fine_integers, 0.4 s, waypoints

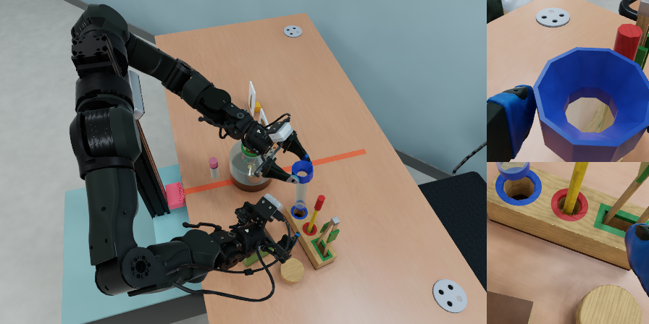R 304 -253 167, 80 32 -51, 45 -88 14, 83. L 379 -163 232, 60 -77 -21, -78 -62 2, 52. Camera 122 -561 922, 15 55 -82, 96 -27 0
30370,-25339,16681,-25440,-7092,-14895,8292,37856,-16280,23189,18824,-8920,15066,5215

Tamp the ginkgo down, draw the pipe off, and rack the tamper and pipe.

30010,-25455,16115,-25286,-7265,-14990,8360,37677,-16680,22034,18753,-8982,14972,1103
